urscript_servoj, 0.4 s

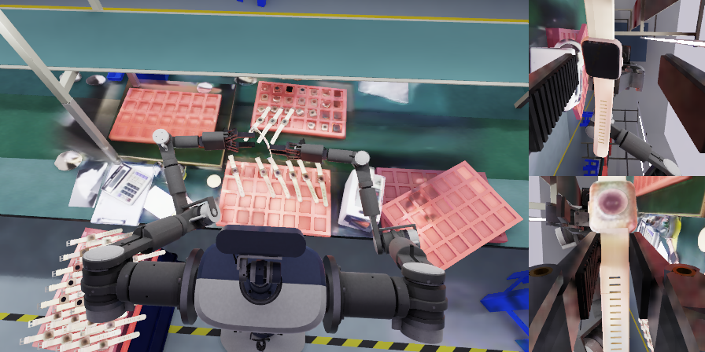R joints -62 77 77 -84 93 73 17, 552 -14 292, 16 98 -14, 7 -15 -99, 20. L joints -128 -112 66 -83 -59 105 -21, 582 72 307, 11 -99 -3, 1 -3 100, 55. Camera -102 -15 1280, 47 3 -88, 5 -100 0
servoj([-1.0800, 1.3496, 1.3402, -1.4671, 1.6207, 1.2656, 0.3027]) # right
rq_move(188) # right
servoj([-2.2369, -1.9628, 1.1434, -1.4535, -1.0346, 1.8241, -0.3653]) # left
rq_move(69) # left

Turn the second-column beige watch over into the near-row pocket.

servoj([-1.1715, 1.3876, 1.4251, -1.4532, 1.7239, 1.2861, 0.2603]) # right
rq_move(201) # right
servoj([-2.1911, -1.9362, 1.2451, -1.4226, -1.1144, 1.7331, -0.3496]) # left
rq_move(63) # left
